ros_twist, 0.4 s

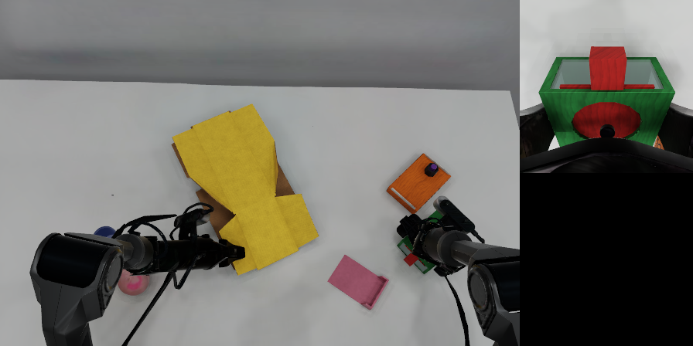R 338 -329 27, 24 -28 -93, 76 65 1, 83. L 303 92 59, 23 -71 -67, 8 70 -71, 24. Camera 37 43 1065, 41 0 -91, 2 -100 1

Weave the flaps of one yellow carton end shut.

right_twist: {linear: {x: 0.000, y: 0.000, z: 0.000}, angular: {x: 0.00, y: 0.00, z: 0.00}}
right_gripper: {position: 0.042}
left_twist: {linear: {x: 0.001, y: -0.001, z: -0.001}, angular: {x: 0.01, y: 0.00, z: 0.02}}
left_gripper: {position: 0.000}
